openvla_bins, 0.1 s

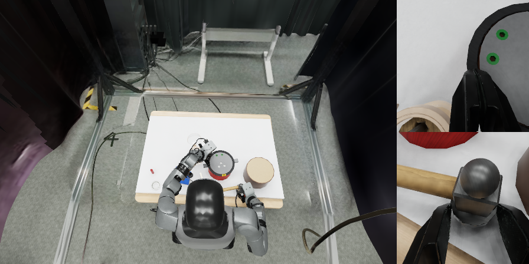R 230 311 1189, -34 -29 90, 90 -37 22, 41. L 72 118 1198, 59 1 81, 54 74 -40, 0. Camera 1224, 0 -50 -87

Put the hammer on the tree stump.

128 124 121 128 130 129 0 128 128 128 128 128 128 0
